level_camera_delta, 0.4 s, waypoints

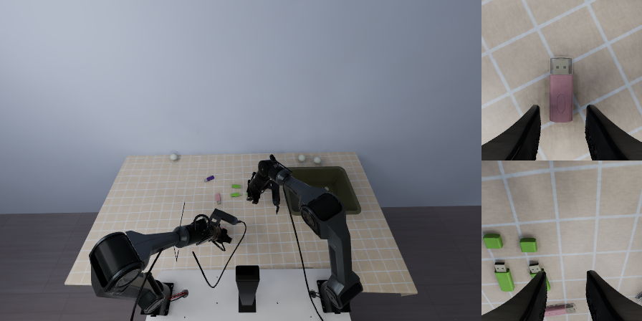R 34 800 438, -30 95 1, -3 0 -100, 33. L -96 836 284, 15 94 32, 91 0 -42, 33. Camera 866, -1 78 62, 100 1 0

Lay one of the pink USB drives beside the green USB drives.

R500500500500500500501 L500515503500499500501
